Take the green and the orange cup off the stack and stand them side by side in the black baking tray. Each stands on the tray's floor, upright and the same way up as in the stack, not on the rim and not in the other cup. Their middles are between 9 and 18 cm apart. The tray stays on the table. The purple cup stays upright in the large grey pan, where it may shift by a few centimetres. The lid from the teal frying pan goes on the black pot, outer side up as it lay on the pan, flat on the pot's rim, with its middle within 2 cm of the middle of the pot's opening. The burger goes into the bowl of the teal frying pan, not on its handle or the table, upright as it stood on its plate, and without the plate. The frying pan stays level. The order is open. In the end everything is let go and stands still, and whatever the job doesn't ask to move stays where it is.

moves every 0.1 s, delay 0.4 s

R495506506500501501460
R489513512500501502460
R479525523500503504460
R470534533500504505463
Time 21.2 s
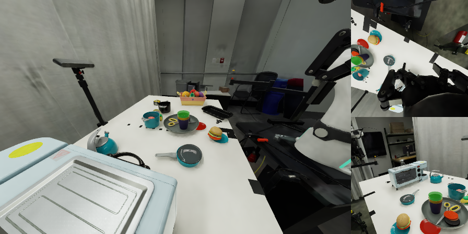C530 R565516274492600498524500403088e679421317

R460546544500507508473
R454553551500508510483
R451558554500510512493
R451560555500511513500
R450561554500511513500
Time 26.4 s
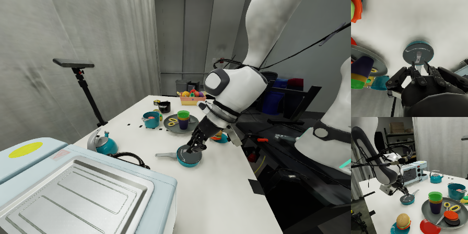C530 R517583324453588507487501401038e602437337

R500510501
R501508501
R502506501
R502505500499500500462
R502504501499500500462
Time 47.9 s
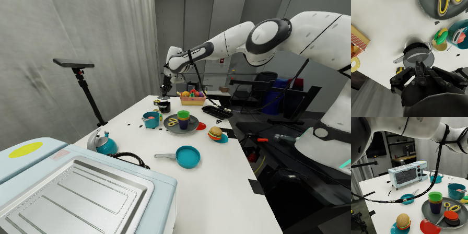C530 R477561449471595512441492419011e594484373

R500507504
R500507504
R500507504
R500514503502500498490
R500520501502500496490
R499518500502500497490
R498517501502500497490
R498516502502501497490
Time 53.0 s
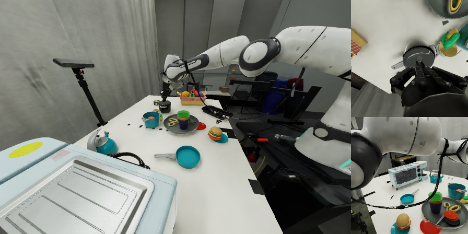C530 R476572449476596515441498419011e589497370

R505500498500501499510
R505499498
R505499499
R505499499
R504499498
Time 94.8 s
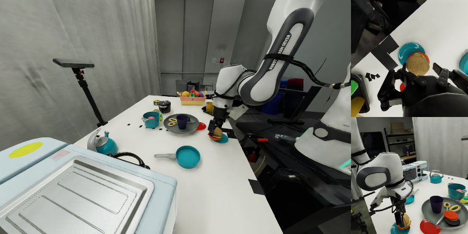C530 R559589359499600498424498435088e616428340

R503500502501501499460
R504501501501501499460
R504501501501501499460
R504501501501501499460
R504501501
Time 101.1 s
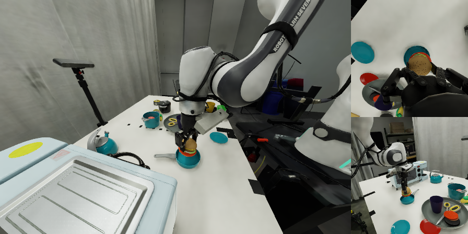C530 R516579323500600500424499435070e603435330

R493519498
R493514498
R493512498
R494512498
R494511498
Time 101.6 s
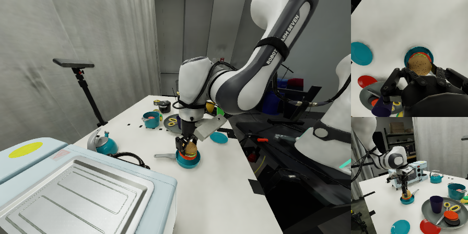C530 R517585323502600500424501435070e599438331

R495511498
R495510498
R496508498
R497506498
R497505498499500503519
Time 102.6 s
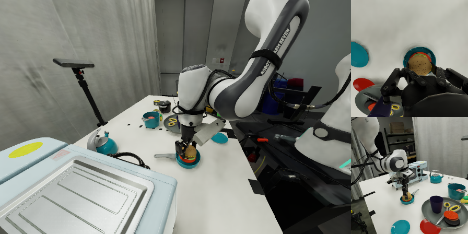C530 R516589323501600500424501435073e597440331

R498505498
R498505498
R498505498
R498505498
R498504498
R499503499
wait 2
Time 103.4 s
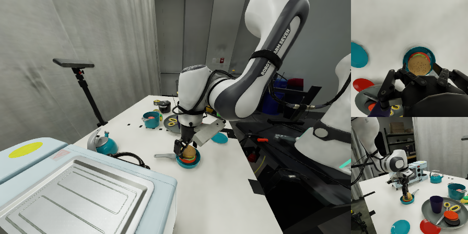C530 R516589323501600500424501436088e596441331

hold
hold
hold
hold
R501491500
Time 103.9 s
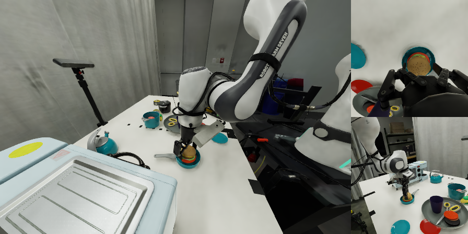C530 R516590323500600500423500436088e596441331

R502482500
R502465500
R503449500
R506435499
R510426500
R513430500
R515438500499498498500
R516453499499498498500
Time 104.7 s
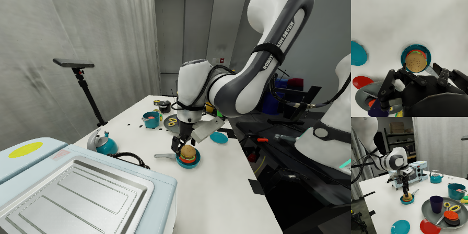C530 R513584323498600500423498436088e599438330

R516465499499497497500
R514479498498497497500
R513488498498498497500
R511494498498498497500
R511496498498498497500
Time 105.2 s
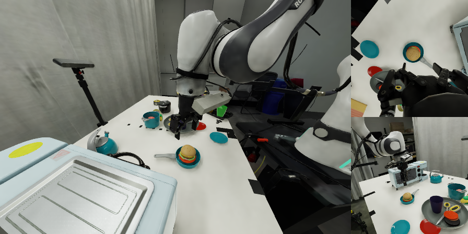C530 R513562323497600501422498437088e611429327

R510495498498498498500
R509495498498498498500
R509495498498498498500
R509494497498498498500
R508494497498498498500
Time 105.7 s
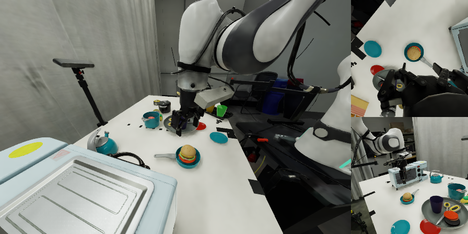C530 R514559324497600501423499437088e613427326

R508494497498498498500
R508494497498498498500
R508494498498498498500
R508494498498498498500
R508494498
R508495498
R507495498
R507495499
R507495499
R507495499
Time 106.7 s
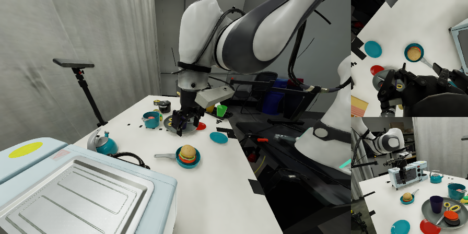C530 R514559323498600501423499436088e614427326

R507496499
R507496499
R506496499
R505496499
R504497499
R503497500
R503498500
R502498500
R502498500
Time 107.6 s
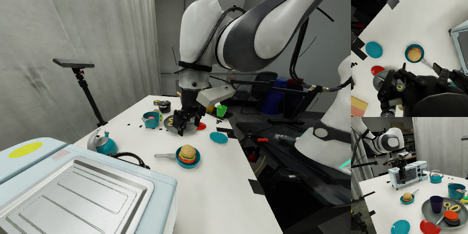C530 R515558323499600500423499436088e614427326

R502498499
R502498499
R502498500
R502499500
R502499500
R502499500
R502498500
R502498500
R502498500
R501499500
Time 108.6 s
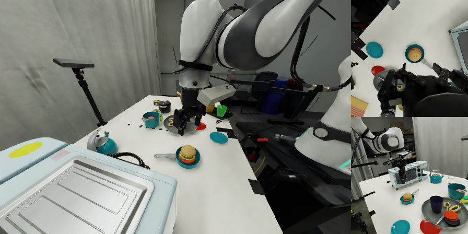C530 R516558323499600500423499436088e615426326

done
